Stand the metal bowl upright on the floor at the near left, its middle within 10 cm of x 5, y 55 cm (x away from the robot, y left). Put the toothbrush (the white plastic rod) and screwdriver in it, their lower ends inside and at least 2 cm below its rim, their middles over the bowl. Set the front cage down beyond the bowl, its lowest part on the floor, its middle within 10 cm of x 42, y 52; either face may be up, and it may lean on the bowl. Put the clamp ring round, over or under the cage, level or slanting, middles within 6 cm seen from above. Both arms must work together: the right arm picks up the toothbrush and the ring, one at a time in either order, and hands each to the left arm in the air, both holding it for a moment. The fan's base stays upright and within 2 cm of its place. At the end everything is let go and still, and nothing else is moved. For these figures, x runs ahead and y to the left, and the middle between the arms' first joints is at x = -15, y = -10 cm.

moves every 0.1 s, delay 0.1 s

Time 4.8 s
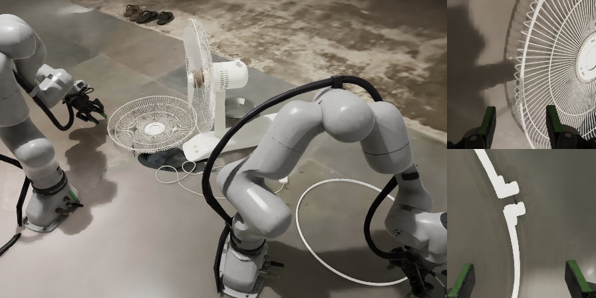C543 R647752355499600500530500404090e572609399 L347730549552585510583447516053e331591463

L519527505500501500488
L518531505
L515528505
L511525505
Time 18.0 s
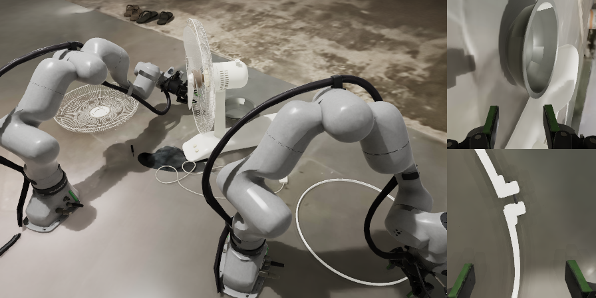C543 R647752355499600500530500404090e572609399 L468726589588547490547412495049e366634504

L505507511500496500500
L502505509500496500500
L502505507500497500500
L502506506500497500500
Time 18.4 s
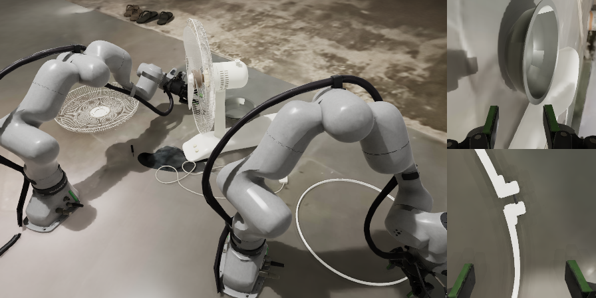C543 R647752355499600500530500404090e572609399 L469726591588547490547412495049e367636505

L502506504
L502504502
L502502501
hold
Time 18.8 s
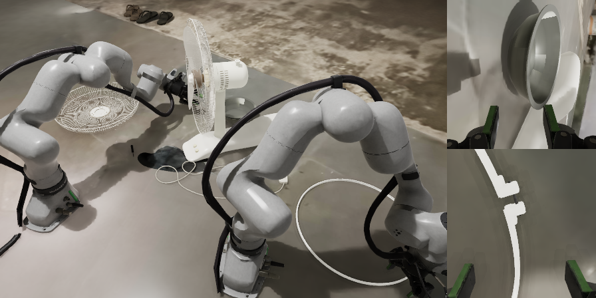C543 R647752355499600500530500404090e572609399 L469728592588547492547412496049e367637505

hold
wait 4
L505502499
L510505499
L525512499
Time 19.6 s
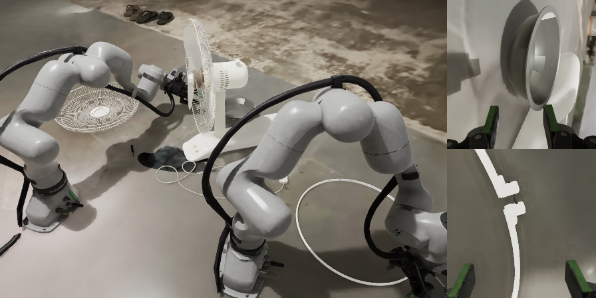C543 R647752355499600500530500404090e572609399 L470728592588547493546412496049e368638505

L538519499500502501500
L552526499
L560531500501503501500
L557532501501503502500
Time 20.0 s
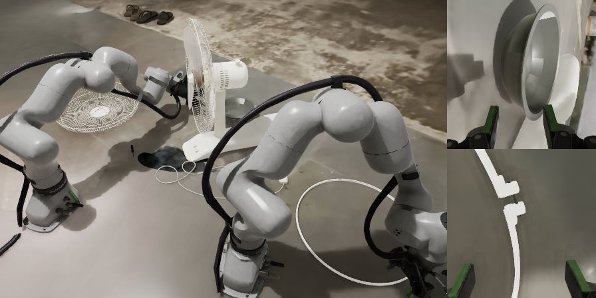C543 R647752355499600500530500404090e572609399 L480731591589545492545411497049e371645506

L551530502502503502500
L538524504502503502500
L529519504502502502500
L519514504503502502500
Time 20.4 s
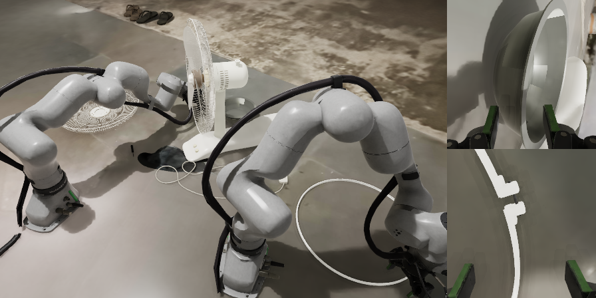C543 R647752355499600500530500404090e572609399 L494738590589545490545411498049e378661505

L513510503503502502500
L508507502503502503500
L505505500502502503500
L503505498502502503500
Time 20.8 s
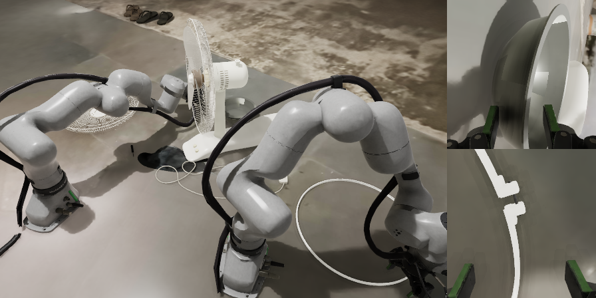C543 R647752355499600500530500404090e572609399 L498740592589544491544410497049e379670505

L502505497502503504500
L501505496502503504500
L501505496502503504500
L501504496501502503500
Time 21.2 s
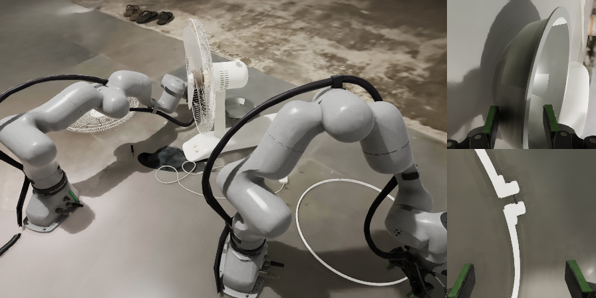C543 R647752355499600500530500404090e572609399 L498741592589545491545411496049e380671504

L501503496
L500502498
hold
hold
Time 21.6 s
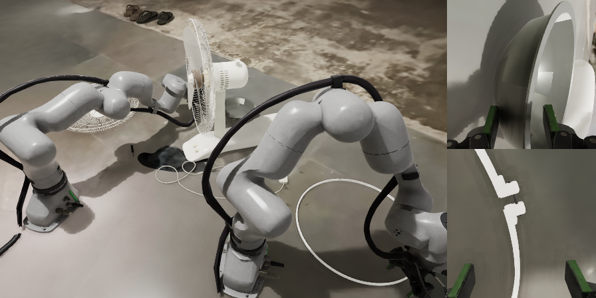C543 R647752355499600500530500404090e572609399 L499742591588547490547412495049e380672504

hold
hold
hold
L499499499500501499460
L499499500500500499460
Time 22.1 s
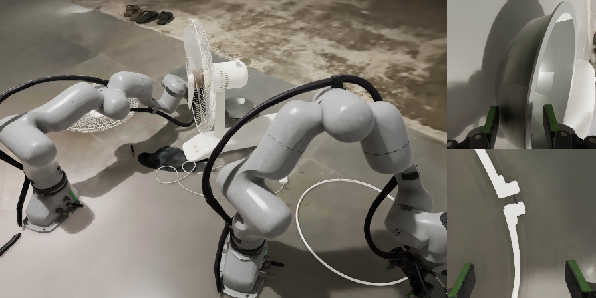C543 R647752355499600500530500404090e572609399 L499742591587547490547412495047e380672504

L499499500500500500460
L499499500500500499464
L500498500500500499470
L501496500500500499479
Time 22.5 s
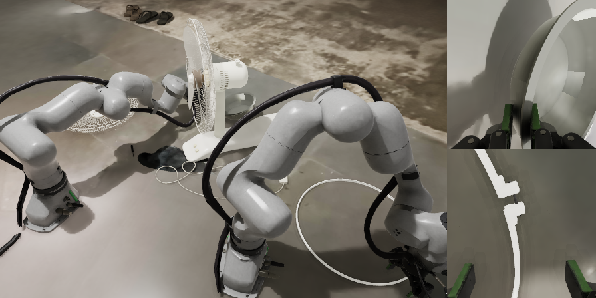C543 R647752355499600500530500404090e572609399 L498743591587548490547412495017e380672504

L501496500500500499486
L501496500500500499486
L501496500500500499486
L501496500
L501496500
L501496500
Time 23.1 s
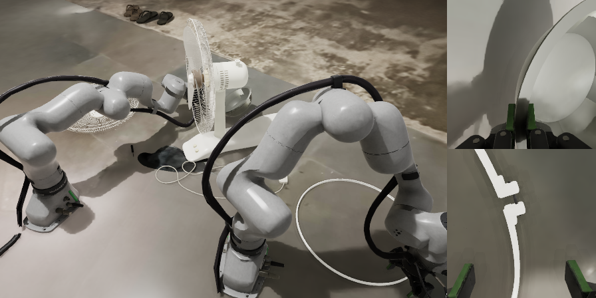C543 R647752355499600500530500404090e572609399 L498742591587547490547412495013e380672504

L500498500
hold
hold
hold
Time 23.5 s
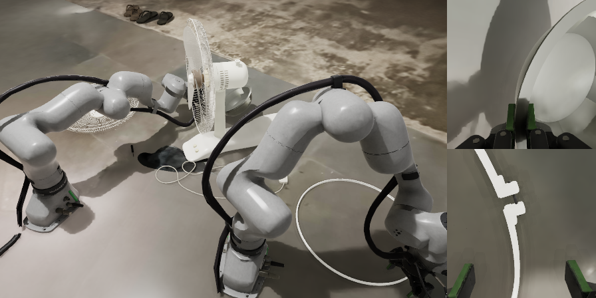C543 R647752355499600500530500404090e572609399 L499741591588547490547412495013e380672504

hold
L493500500
L486499502
L467497505
L450494508
L433491509499500504490
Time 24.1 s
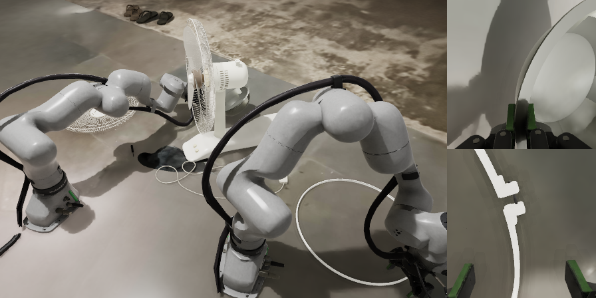C543 R647752355499600500530500404090e572609399 L494742593588547490547412494013e378668506

L423488508500500508490
L417487506500501514490
L413489503501501519490
L411491500501501522490
